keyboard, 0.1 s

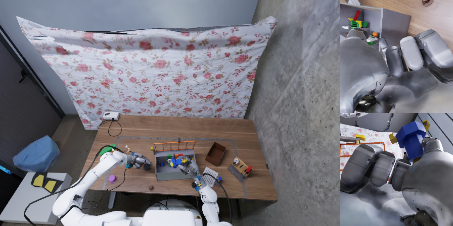R 40 1002 461, -89 -46 -3, 13 -19 -97, 33, tips -53 -140 234, -51 -183 235, -22 -137 133, -3 -139 130, 16 -145 125. L -149 1140 517, 78 48 -42, -27 84 46, 23, tips -74 146 220, -72 176 220, -35 144 124, -15 144 123, 4 153 118. Camera 1332, -1 76 65, 100 2 0

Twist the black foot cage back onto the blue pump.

R> x33 L> a6 f8 w2 i2 e2 j2 z3
